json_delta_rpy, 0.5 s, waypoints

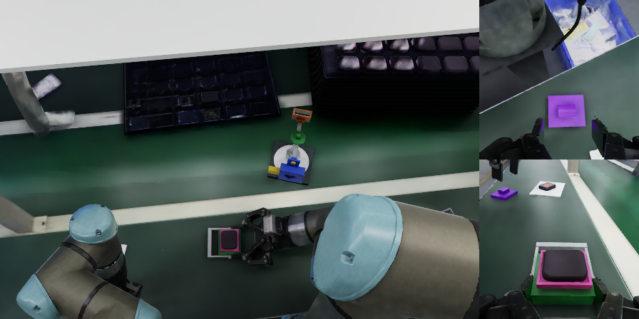R 320 -17 17, 8 81 -59, 100 -9 1, 67. L 210 274 63, -27 13 -95, 44 90 0, 58. Camera 72 2 1024, 43 -5 -90, -11 -99 0

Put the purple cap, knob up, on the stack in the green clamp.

{"right": {"position": {"x": 0.3, "y": 0.1, "z": 0.3}, "rotation": {"roll": -0.1, "pitch": 0.0, "yaw": -0.1}, "grip": 0.66}, "left": {"position": {"x": -3.6, "y": 3.6, "z": -0.9}, "rotation": {"roll": 0.3, "pitch": 0.2, "yaw": 1.2}, "grip": 0.64}}
